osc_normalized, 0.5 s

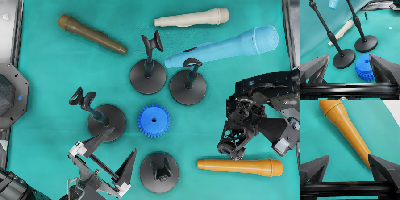R -140 -229 92, -48 -23 -85, -74 62 26, 69. L -136 73 176, 77 -62 -13, -62 -69 -37, 70. Camera -161 5 798, 20 1 -98, 1 -100 -1

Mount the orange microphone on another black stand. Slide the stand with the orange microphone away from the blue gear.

[-0.163, -0.074, -0.029, 0.036, -0.251, 0.508, -1.00, 0.005, 0.281, -0.142, -0.276, 0.174, 0.338, -1.00]
